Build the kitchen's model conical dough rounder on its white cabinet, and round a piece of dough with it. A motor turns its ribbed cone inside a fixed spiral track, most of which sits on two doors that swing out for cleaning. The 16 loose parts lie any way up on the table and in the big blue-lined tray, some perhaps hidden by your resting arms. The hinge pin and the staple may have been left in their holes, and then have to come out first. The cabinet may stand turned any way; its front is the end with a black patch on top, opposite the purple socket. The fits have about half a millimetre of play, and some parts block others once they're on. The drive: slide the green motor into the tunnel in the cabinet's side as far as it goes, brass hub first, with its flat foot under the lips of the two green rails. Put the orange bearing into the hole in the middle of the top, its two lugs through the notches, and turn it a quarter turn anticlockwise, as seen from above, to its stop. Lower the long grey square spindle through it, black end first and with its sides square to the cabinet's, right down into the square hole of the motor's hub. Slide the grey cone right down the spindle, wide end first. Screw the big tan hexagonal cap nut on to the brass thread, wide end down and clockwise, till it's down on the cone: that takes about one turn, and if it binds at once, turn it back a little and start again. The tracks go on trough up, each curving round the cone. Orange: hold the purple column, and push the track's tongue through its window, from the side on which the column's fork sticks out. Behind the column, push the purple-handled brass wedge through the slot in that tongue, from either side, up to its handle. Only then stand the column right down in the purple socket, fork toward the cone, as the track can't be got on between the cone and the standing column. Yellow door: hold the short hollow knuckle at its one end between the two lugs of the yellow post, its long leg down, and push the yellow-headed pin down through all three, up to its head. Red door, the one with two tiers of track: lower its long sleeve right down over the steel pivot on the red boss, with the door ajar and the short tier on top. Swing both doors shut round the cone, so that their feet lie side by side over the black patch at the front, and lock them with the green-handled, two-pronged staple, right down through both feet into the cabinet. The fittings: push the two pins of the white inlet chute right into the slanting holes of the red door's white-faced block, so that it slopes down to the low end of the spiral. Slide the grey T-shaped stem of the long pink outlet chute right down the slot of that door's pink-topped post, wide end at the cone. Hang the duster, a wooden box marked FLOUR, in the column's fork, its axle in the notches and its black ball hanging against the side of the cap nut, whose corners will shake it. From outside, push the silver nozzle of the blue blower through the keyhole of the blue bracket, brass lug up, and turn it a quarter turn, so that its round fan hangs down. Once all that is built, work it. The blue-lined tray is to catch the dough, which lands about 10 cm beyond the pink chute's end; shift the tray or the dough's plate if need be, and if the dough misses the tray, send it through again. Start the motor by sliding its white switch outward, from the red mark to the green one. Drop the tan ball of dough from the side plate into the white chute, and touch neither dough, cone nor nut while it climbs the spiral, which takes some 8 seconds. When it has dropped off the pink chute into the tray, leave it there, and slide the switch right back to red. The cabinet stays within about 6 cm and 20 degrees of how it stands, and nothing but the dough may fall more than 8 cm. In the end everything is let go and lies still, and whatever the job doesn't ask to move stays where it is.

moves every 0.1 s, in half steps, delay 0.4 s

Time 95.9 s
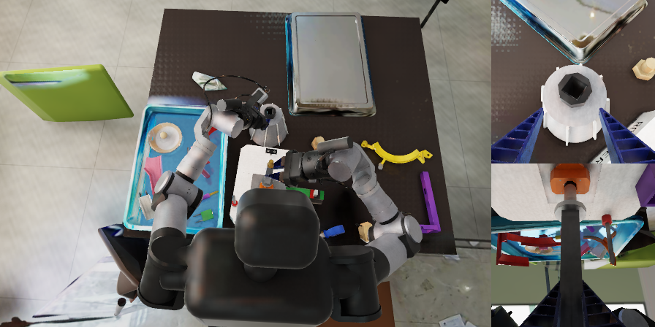C570 R513777339430571510487501401022e605751284 L513793405552569550570500428066e447748314

R500512500
R498514498
R498512498
R500510500
R500510500
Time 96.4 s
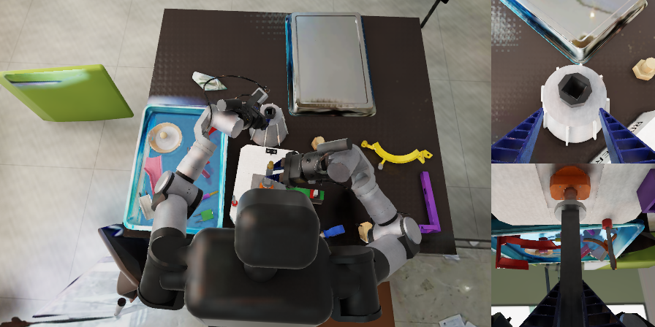C570 R514780339430571510487501401022e604752283 L513793405552569550570500428066e447748314

R500510498
R498510498
R500512500
R500512500
R500512498
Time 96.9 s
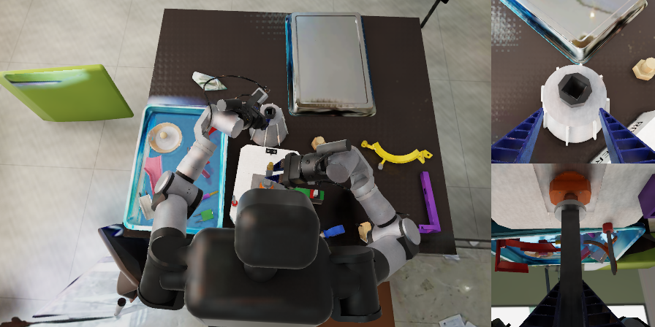C570 R514783339430571510487501401022e604753282 L513793405552569550570500428066e447748314

R498514498
R498514500
R500512500
R500510498
R500510498
